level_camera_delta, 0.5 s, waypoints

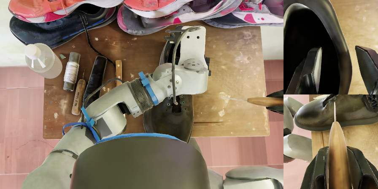R 273 609 91, -85 52 6, 13 9 99, 20. L 122 686 211, 16 84 51, 99 -14 -8, 39. Camera 759, 0 98 17, 100 0 0

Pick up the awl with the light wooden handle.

R500500500500500500480 L499506502501500501461
